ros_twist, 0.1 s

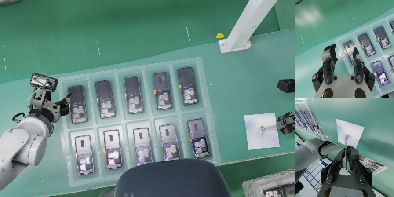R 265 -401 73, -15 48 -86, 7 -86 -50, 4. L 417 269 111, 67 -24 -71, -34 -94 0, 50. Camera 196 19 1205, 17 -1 -99, -8 -100 0

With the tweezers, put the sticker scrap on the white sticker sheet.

right_twist: {linear: {x: 0.000, y: 0.000, z: 0.000}, angular: {x: 0.00, y: 0.00, z: 0.00}}
right_gripper: {position: 0.018}
left_twist: {linear: {x: 0.000, y: 0.000, z: 0.000}, angular: {x: 0.00, y: 0.00, z: 0.00}}
left_gripper: {position: 0.050}
